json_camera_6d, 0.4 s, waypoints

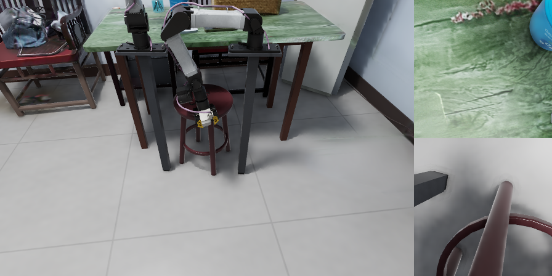R 6 -69 1197, 23 81 54, -96 28 0, 56. L -293 -781 1029, 7 33 94, 100 3 -9, 94. Camera 427, -2 -74 -68
{"right": {"position": [0.006, -0.069, 1.197], "rotation": [0.154, 0.515, -0.844, -0.960, 0.280, -0.004], "gripper": 0.056}, "left": {"position": [-0.293, -0.781, 1.029], "rotation": [0.062, -0.942, 0.330, 0.995, 0.034, -0.089], "gripper": 0.094}}

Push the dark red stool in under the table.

{"right": {"position": [0.002, -0.057, 1.185], "rotation": [-0.100, 0.602, -0.792, -0.985, 0.055, 0.166], "gripper": 0.000}, "left": {"position": [-0.293, -0.781, 1.029], "rotation": [0.062, -0.942, 0.330, 0.995, 0.034, -0.089], "gripper": 0.094}}
